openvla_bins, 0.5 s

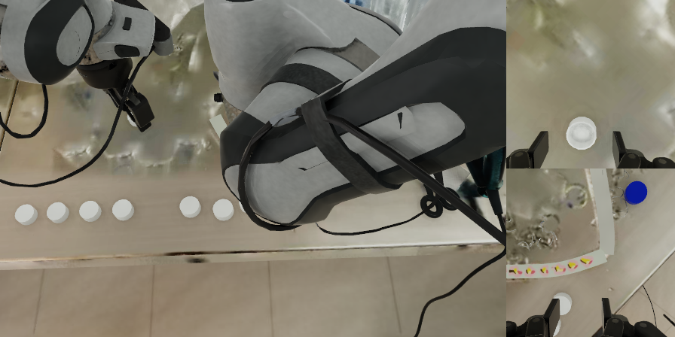R 33 17 685, 10 47 88, 65 64 -41, 45. L -200 -91 844, 10 47 88, 66 63 -41, 66. Camera 700, -10 -47 -88

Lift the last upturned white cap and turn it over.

128 128 128 128 128 128 130 128 128 128 128 128 128 188
